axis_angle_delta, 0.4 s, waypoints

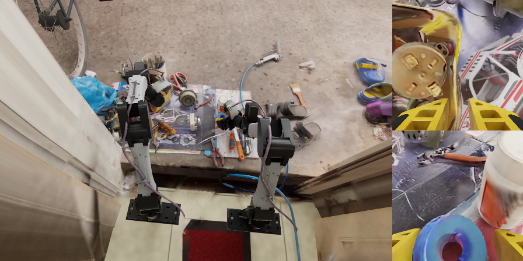R 478 -60 23, 54 69 -48, 77 -63 -4, 61. L 506 257 68, 26 -29 -92, -68 -74 4, 16. Camera -132 33 924, 50 3 -87, 9 -100 2

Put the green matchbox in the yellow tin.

right position: 0.1 0.1 0.9; rotation: 0.20 -0.94 0.29 1.5; gripper: 6.1
left position: 0.2 0.0 0.5; rotation: 0.25 -0.97 0.00 0.8; gripper: 1.6
